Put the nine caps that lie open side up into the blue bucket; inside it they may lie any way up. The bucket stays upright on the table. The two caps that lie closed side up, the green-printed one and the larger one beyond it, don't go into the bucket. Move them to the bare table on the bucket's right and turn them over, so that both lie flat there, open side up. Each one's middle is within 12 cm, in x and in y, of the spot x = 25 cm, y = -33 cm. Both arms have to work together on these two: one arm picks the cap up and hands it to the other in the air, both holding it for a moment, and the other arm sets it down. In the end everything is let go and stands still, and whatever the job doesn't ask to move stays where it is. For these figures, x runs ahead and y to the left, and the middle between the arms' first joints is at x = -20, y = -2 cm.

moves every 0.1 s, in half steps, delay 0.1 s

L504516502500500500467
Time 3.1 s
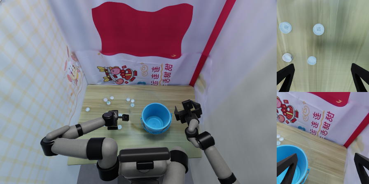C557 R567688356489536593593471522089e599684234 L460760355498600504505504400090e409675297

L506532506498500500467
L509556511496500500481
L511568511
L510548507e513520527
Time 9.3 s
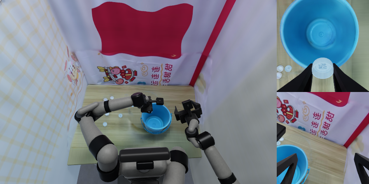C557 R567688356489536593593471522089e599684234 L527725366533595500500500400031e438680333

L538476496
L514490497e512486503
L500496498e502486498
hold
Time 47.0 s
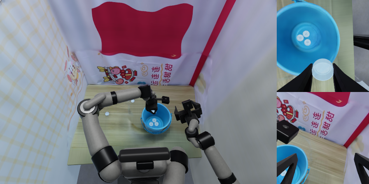C557 R567688356489536593593471522089e599684234 L529723360525594478493479402031e449653328

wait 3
L510506499
L520510497
L522510499
L522508499
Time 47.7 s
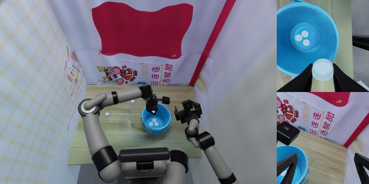C557 R567688356489536593593471522089e599684234 L531724359525594476493477403031e450653329

L518508503
L516508503
L516506503
L516506503
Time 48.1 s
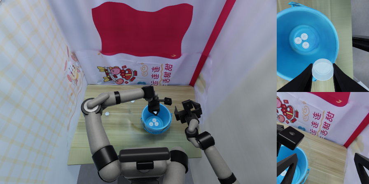C557 R567688356489536593593471522089e599684234 L533726359524594476494477403031e452655330

L516504503
L516504503
L512502505
L508500504
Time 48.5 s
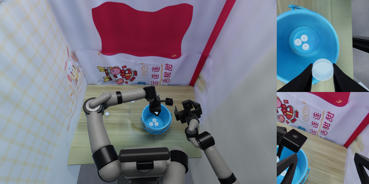C557 R567688356489536593593471522089e599684234 L535727359524594476493477403031e454655331

L506500504
L506500504
L504500502
hold
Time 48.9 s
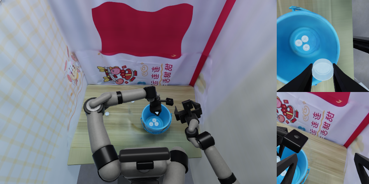C557 R567688356489536593593471522089e599684234 L535727359525594477494478403031e454656332

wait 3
L500522502
L502546504
L500568502
L498580500
